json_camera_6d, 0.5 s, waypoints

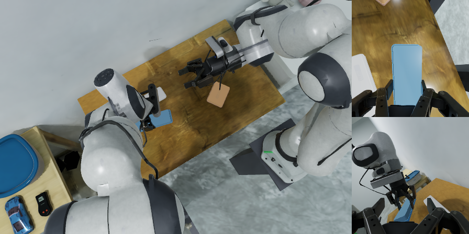R 21 -141 947, -93 37 4, -23 -65 73, 87. L -99 15 1029, 32 39 87, 16 88 -45, 59. Camera 1103, 0 -23 -97
{"right": {"position": [0.021, -0.141, 0.947], "rotation": [-0.297, -0.665, -0.685, -0.231, -0.646, 0.727], "gripper": 0.087}, "left": {"position": [-0.099, 0.015, 1.029], "rotation": [0.936, -0.279, -0.216, 0.159, 0.879, -0.449], "gripper": 0.059}}

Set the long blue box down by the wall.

{"right": {"position": [0.021, -0.141, 0.947], "rotation": [-0.296, -0.665, -0.686, -0.231, -0.647, 0.727], "gripper": 0.087}, "left": {"position": [-0.081, -0.052, 0.990], "rotation": [0.543, -0.597, -0.590, 0.267, 0.789, -0.553], "gripper": 0.018}}
